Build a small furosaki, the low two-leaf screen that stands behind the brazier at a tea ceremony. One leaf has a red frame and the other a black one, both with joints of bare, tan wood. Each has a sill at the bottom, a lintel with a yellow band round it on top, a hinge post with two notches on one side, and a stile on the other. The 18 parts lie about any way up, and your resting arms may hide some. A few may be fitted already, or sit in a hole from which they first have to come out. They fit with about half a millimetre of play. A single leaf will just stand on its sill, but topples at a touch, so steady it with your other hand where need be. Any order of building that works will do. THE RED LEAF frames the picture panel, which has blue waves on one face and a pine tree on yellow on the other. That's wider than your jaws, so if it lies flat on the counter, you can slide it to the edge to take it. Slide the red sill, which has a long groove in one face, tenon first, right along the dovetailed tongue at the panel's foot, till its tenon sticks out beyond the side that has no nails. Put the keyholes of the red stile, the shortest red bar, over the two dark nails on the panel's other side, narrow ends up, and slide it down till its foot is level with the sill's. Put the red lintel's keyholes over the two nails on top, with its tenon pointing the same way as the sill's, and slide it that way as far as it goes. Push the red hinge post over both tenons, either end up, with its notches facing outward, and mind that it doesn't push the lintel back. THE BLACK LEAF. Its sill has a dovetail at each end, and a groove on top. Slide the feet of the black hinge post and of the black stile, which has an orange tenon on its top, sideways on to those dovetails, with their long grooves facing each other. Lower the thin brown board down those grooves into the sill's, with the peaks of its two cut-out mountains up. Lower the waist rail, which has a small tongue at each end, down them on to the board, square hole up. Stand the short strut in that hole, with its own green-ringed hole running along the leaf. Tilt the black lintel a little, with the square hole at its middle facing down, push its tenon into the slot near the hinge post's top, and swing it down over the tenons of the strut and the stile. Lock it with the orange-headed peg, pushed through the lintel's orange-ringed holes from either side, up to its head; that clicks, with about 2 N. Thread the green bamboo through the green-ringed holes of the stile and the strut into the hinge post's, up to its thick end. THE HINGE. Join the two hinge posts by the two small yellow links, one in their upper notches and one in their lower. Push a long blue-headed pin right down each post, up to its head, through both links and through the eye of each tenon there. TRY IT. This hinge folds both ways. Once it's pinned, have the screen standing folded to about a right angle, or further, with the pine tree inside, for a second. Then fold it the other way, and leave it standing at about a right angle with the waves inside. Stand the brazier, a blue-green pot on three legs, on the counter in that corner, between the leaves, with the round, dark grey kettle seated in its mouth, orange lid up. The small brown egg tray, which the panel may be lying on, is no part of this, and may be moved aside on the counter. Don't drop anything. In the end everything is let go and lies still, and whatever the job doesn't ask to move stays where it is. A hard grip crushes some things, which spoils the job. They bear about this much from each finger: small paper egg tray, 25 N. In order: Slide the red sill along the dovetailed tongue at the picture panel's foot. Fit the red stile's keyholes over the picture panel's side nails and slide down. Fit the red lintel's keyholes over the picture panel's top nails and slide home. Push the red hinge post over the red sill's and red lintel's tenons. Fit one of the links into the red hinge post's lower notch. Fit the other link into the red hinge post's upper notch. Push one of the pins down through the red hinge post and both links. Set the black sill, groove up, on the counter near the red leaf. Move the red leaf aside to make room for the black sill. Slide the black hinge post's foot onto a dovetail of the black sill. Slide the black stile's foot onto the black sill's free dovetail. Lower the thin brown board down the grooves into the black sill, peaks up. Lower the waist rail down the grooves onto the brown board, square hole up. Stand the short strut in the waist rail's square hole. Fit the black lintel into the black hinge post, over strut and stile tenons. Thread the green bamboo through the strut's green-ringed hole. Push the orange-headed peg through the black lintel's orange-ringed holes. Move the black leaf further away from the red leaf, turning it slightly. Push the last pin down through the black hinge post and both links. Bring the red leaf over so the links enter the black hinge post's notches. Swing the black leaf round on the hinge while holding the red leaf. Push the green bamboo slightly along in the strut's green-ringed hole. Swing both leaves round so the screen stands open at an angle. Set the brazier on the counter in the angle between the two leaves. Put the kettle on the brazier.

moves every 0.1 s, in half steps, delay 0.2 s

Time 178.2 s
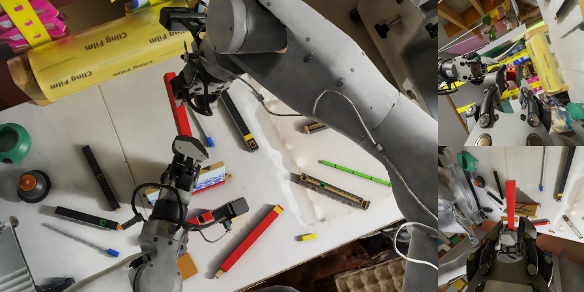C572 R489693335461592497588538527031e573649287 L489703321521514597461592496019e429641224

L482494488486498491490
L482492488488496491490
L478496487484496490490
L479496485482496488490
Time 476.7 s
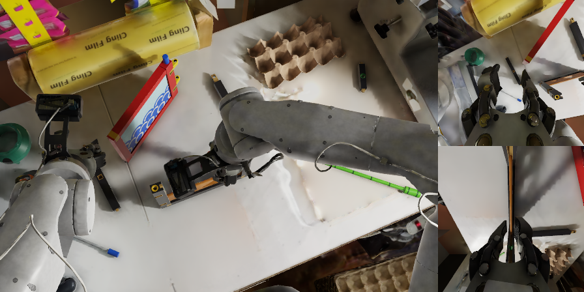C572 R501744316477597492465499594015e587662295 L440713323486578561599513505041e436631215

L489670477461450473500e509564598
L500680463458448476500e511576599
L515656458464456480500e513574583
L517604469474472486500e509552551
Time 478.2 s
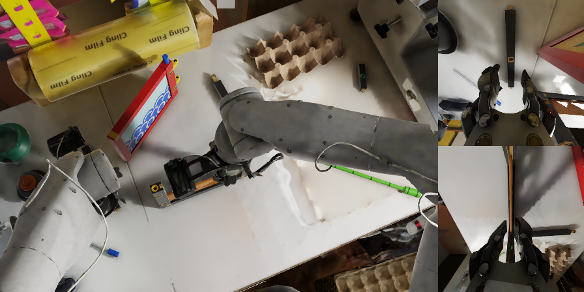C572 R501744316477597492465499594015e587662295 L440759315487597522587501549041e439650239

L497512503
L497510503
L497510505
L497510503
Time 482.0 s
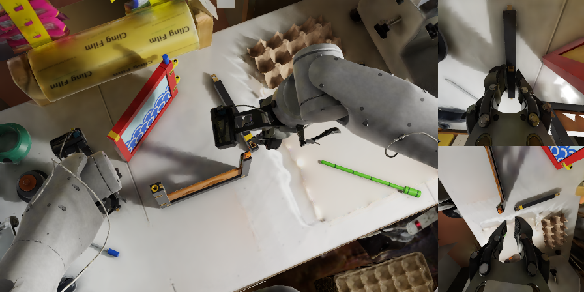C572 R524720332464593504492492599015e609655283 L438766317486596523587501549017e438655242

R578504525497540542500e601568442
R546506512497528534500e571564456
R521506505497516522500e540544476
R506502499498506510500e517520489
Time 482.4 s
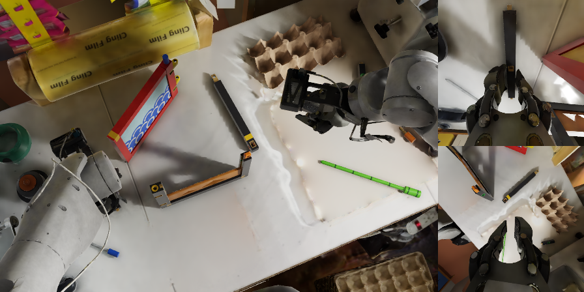C572 R544720340444581519527496596015e631664271 L438766317486596523587501549017e438655242

hold
hold
hold
hold
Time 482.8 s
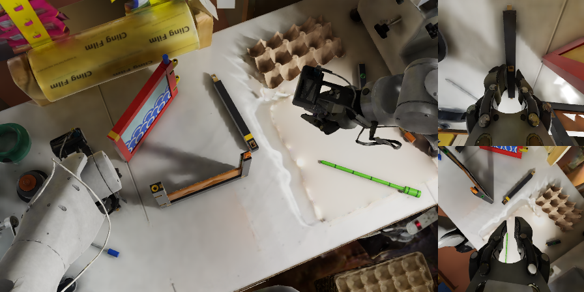C572 R545721340440577521531499595015e635669269 L438766317486596523587501549017e438655242

L500488500
L500476500
L500468502
L498468502
L498468502
L498478502
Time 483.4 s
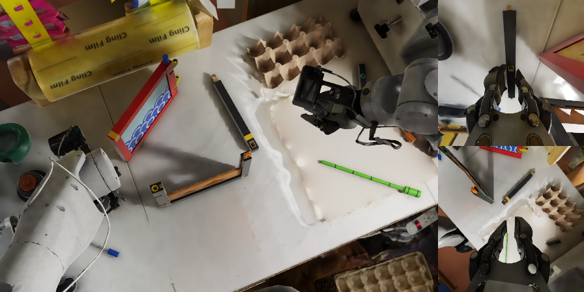C572 R545721340440577521531499595015e635669269 L439762317486596523587501549017e439652241

L500490502
hold
hold
hold
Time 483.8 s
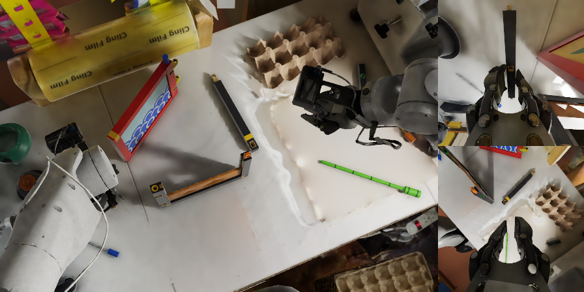C572 R545721340440577521531499595015e635669269 L438759317486596523587501549017e439651239

L498490508502502498490e497498497
L490466526506506493490e490496492
L475430550509510486490e481494486
L452398559511514486490e476492480
L429378552512516490490e473492476
L411370532510518494490e469492473
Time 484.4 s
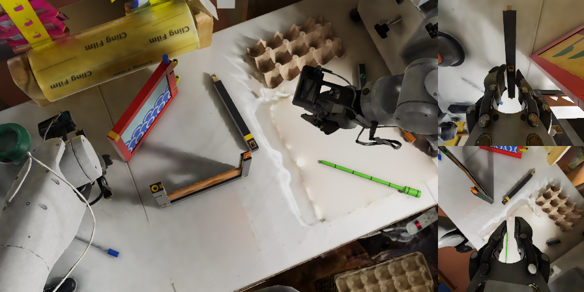C572 R545721340440577521531499595015e635669269 L436750323495596526590493543017e437650238

L397372510506518499490e471494473
L393388491503514505490e475494476
L410414480501510506490e480496481
L440446483499506506490e488498489
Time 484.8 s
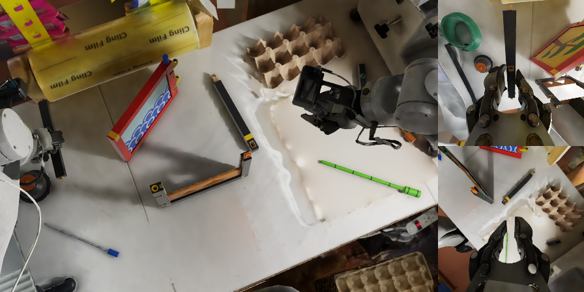C572 R545721340440577521531499595015e635669269 L419725327503595530595488529017e431648233

L475476494e495500497
L494494501
hold
hold
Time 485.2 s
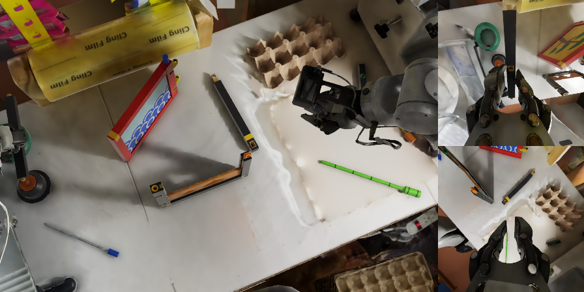C572 R545721340440577521531499595015e635669269 L409716325501596530597492525017e429648231

hold
L512502503500506500490e500500500
L546506512502522502490e507500506
L598512521501546504490e516496510
L649516522501568506490e527496516
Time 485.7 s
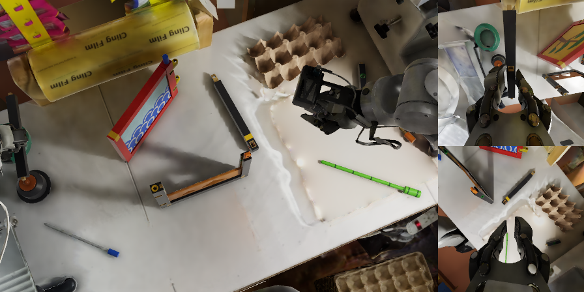C572 R545721340440577521531499595015e635669269 L411716325501595530597492521017e429648231

L685518516502584509490e533494519
L707520498503594507490e535494518
L718516478501598504490e537494518
L710514456499598504490e539496519
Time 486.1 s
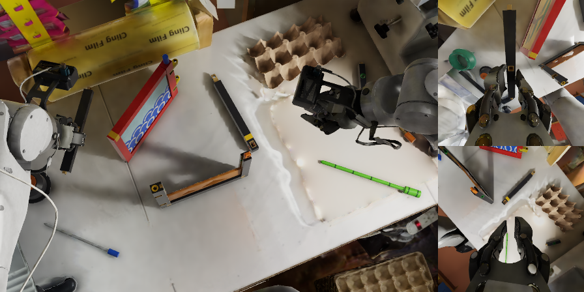C572 R545721340440577521531499595015e635669269 L441719328511595528595498470017e434647234

L691514442499592504490e535496516
L658512434499578504490e530496513
L618508440498560502490e523498509
L570504460498536500490e515498505
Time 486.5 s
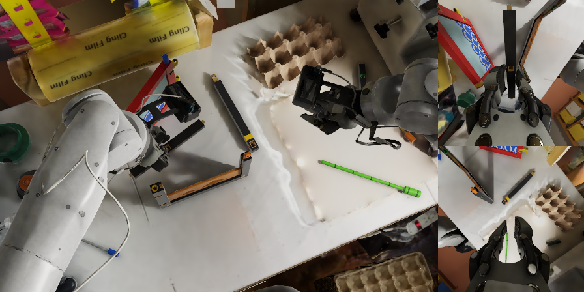C572 R545721340440577521531499595015e635669269 L480722319523596516555501417017e441646237

L528502486500514500490e506500501
L507502495
hold
hold
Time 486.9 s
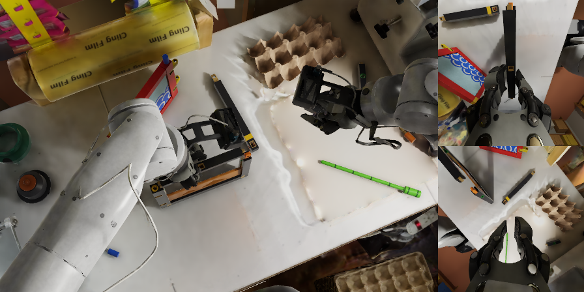C572 R545721340440577521531499595015e635669269 L492723313525596510535500406017e443646238

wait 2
L502504500
L502508500
L500510500
L500512498502502500490
L500512498
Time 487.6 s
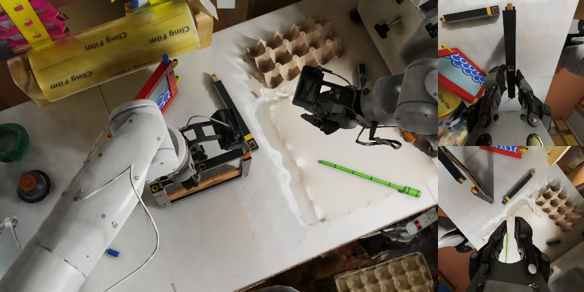C572 R545721340440577521531499595015e635669269 L492723313525596510535501406017e443646238

L498510498e487512503
L496506501e489512504
L500502498
hold
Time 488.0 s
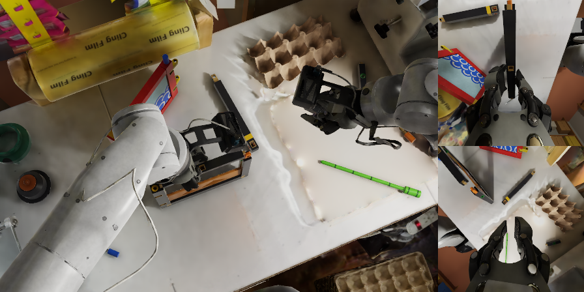C572 R545721340440577521531499595015e635669269 L492725313525596511534502406017e442647238

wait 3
L500504500
L500508500
L500510500
L498510500
L498512500
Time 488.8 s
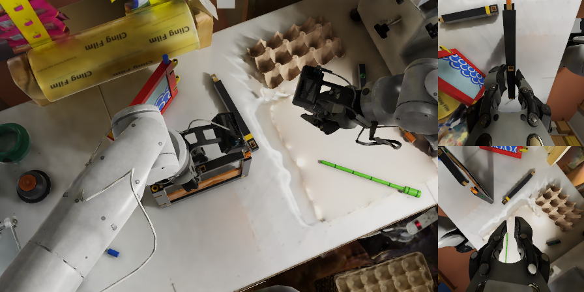C572 R545721340440577521531499595015e635669269 L492726313525596511534502406017e442648239

L498512500
L498512500
L498512500
L498512500e489512504
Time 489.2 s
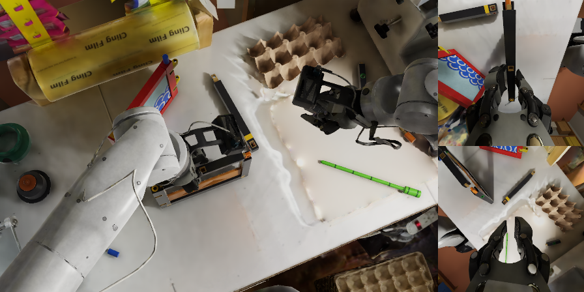C572 R545721340440577521531499595015e635669269 L493728313525596511534502406017e441648239

L498508500e489512504
hold
hold
hold
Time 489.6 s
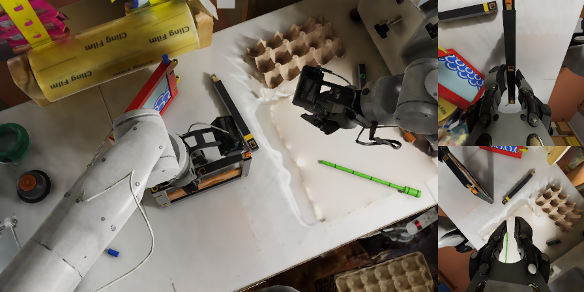C572 R545721340440577521531499595015e635669269 L492729313525596511534501406017e440650240

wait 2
L498502502502500500490
L500506502
L502508500
L500510500
L500508500
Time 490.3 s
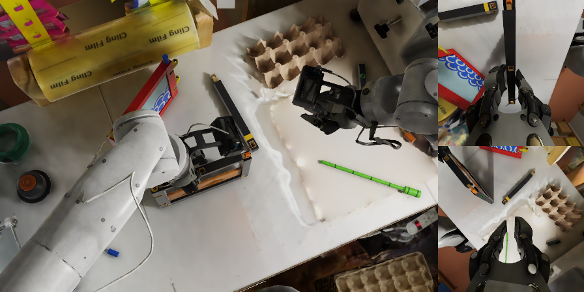C572 R545721340440577521531499595015e635669269 L492730313525596511534502406017e440650240

L500508500
L500510500
L498512500
L498508500
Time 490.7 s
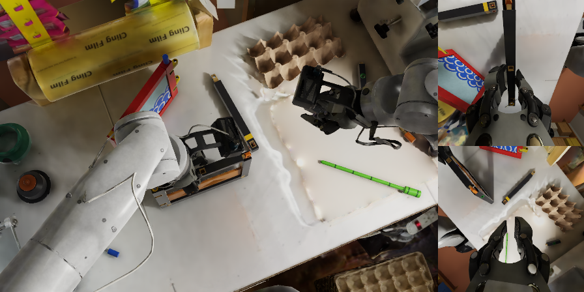C572 R545721340440577521531499595015e635669269 L492731313525596512534502406017e439651240

L500508500
L500510502
L500512500
L500510500
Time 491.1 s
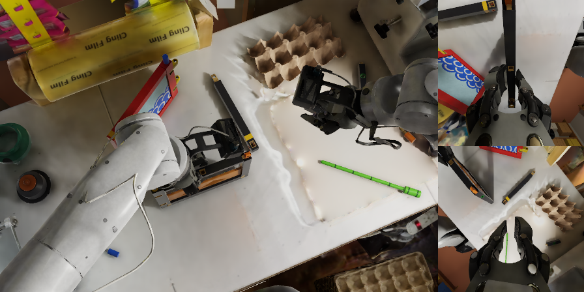C572 R545721340440577521531499595015e635669269 L492733313525596512534502406017e439651240

L500506500
hold
hold
hold
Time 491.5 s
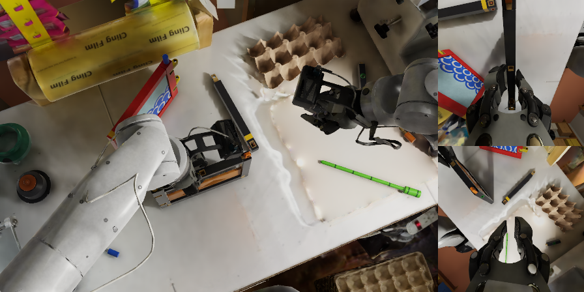C572 R545721340440577521531499595015e635669269 L492734313525596511534502406017e439652241

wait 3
L500510500
L500522500
L500528498
L500528498
L500516498
L500516498
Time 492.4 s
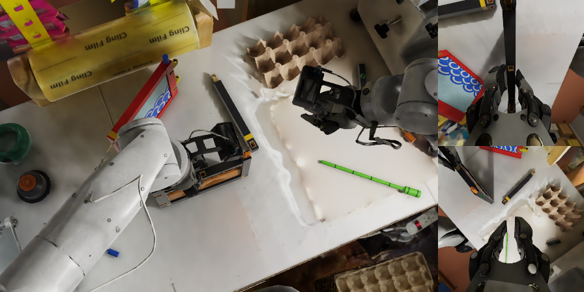C572 R545721340440577521531499595015e635669269 L492738313525596512534503406017e439653241

L500516500
L500518498
L500516498
L500516498
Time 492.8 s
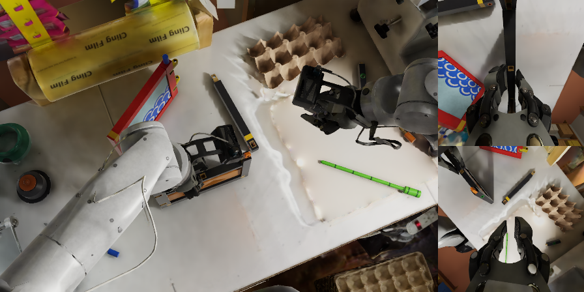C572 R545721340440577521531499595015e635669269 L492741313525596512534502406017e439655242

L500516500
L500512500
L500512500
L500510500
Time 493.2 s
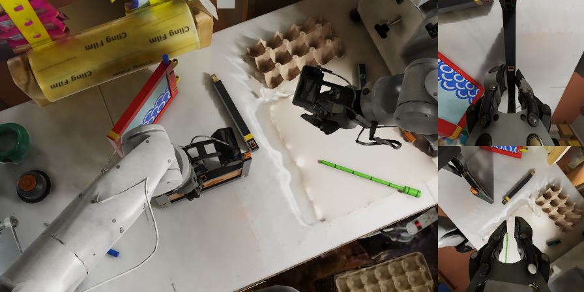C572 R545721340440577521531499595015e635669269 L492744313525596511534502406017e439656243

L500510500
L500508500
L500510500
L500508500
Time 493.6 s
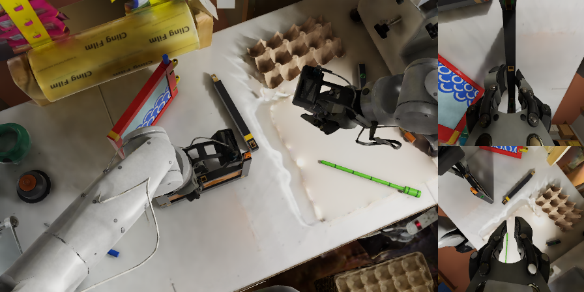C572 R545721340440577521531499595015e635669269 L492746313525596511534502406017e439657243

L500508500
L500508500
L500510500
L500510500
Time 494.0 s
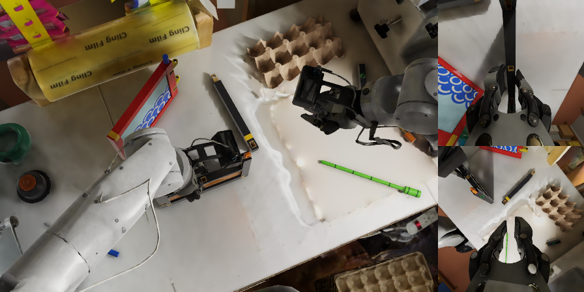C572 R545721340440577521531499595015e635669269 L492748313525596512534502406017e439658244

L500510500
L500508500
L500504500
hold
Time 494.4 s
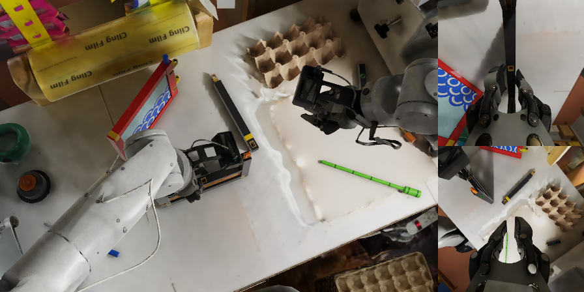C572 R545721340440577521531499595015e635669269 L492750313525596511534502406017e439659244

hold
hold
L500502500500500502514
L500502500500500502510
L500500500500500500507
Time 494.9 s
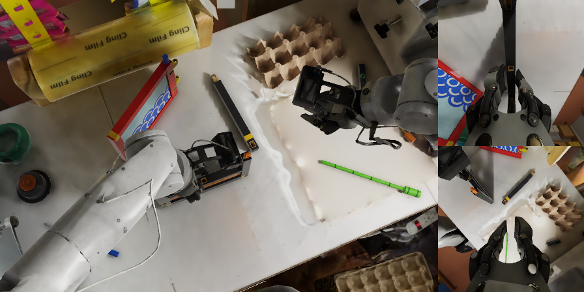C572 R545721340440577521531499595015e635669269 L492750313525596511534502406018e439659244

hold
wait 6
L498488500
L495476497
L492468498
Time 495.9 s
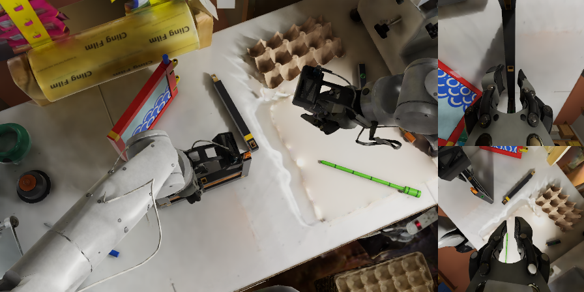C572 R545721340440577521531499595015e635669269 L492751313524596511534502406026e439659245

L496476499
L497478497
L495474495
L493468496
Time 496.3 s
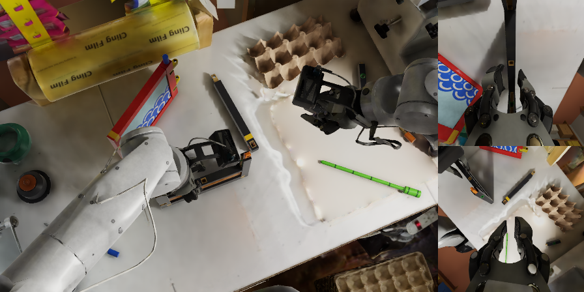C572 R545721340440577521531499595015e635669269 L491746312525596511535502406026e438656243

L494472499
L498484500
L500494500
hold
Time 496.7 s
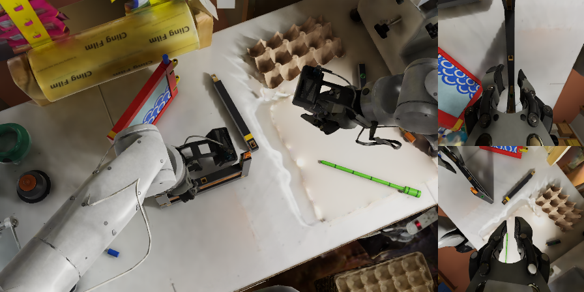C572 R545721340440577521531499595015e635669269 L490741312525596511534502406026e437654241

hold
R512510509506488491520
R525520516512476482521
R530524521514474481513
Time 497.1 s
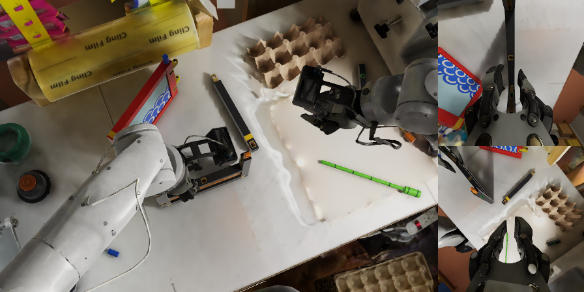C572 R546721341440578520529498596018e635669269 L490741312525596511534502406026e437654241

R528524521514472481500
R528524521514472481500
R528524523515472479500
R528524521513474478500
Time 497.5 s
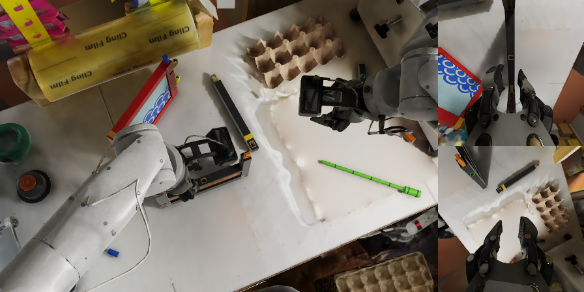C572 R552725344448583518508484598035e632667271 L490741312525596511534502406026e437654241

R528524521513474480500
R526524520513472480500
R526526520513472480500
R527526518514472481500
